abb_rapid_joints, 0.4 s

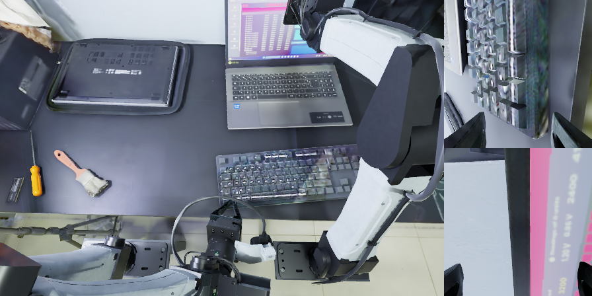R joints 5 121 94 13 4 91, 634 -182 238, 97 2 -24, -24 -1 -97, 85. L joints -97 89 31 -19 -53 4, 102 -23 48, 78 -24 -58, -60 -3 -80, 51. Camera 49 -1 571, 39 1 -92, 1 -100 0
T_ROB_R: MoveAbsJ [5.3,120.7,94.0,12.6,3.7,90.6], vmax, fine, tool0;
T_ROB_R: g_MoveTo 85.4;
T_ROB_L: MoveAbsJ [-97.5,88.9,31.2,-19.4,-53.5,3.8], vmax, fine, tool0;
T_ROB_L: g_MoveTo 50.9;

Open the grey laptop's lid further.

T_ROB_R: MoveAbsJ [4.9,121.8,96.4,10.8,2.3,90.2], vmax, fine, tool0;
T_ROB_R: g_MoveTo 84.7;
T_ROB_L: MoveAbsJ [-97.1,89.9,31.1,-20.5,-55.3,4.1], vmax, fine, tool0;
T_ROB_L: g_MoveTo 50.2;
